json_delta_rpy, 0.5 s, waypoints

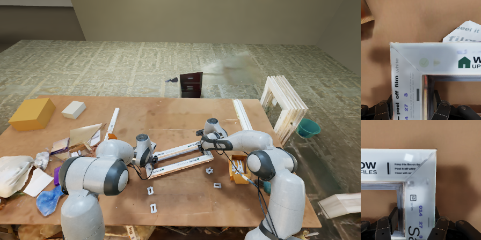R 654 -195 43, -1 0 -100, 33 -94 0, 56. L 526 236 44, 0 0 -100, 30 -95 0, 58. Camera -49 50 1151, 69 -4 -73, -3 -100 2

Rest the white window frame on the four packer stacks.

{"right": {"position": {"x": -154.8, "y": -29.5, "z": 2.3}, "rotation": {"roll": 0.1, "pitch": 0.0, "yaw": 0.0}, "grip": 0.17}, "left": {"position": {"x": -155.4, "y": -28.9, "z": 1.8}, "rotation": {"roll": -0.1, "pitch": 0.0, "yaw": -0.1}, "grip": 0.20}}
